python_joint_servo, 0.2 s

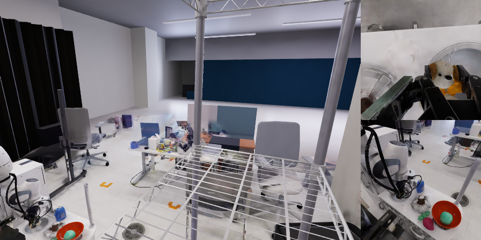R joints 7 76 1 -93 12 163 -4, 524 92 67, -14 8 -99, 1 100 8, 38. Camera -11 -1322 1120, 87 42 -25, 44 -90 0
arm.servo_j([0.129, 1.334, 0.024, -1.619, 0.218, 2.841, -0.066])
arm.gripper.move(0.038)

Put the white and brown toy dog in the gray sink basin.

arm.servo_j([0.063, 1.365, 0.129, -1.615, 0.173, 2.952, -0.217])
arm.gripper.move(0.000)
